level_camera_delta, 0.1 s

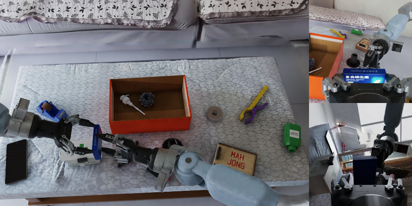R -174 808 353, -95 0 30, 5 -98 17, 72. L -179 793 358, 90 44 -1, 8 -17 -98, 93. Camera 967, 0 85 52, 100 0 0

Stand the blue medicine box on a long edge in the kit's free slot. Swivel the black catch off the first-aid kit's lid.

R499498500500500500502 L500500500500500500498
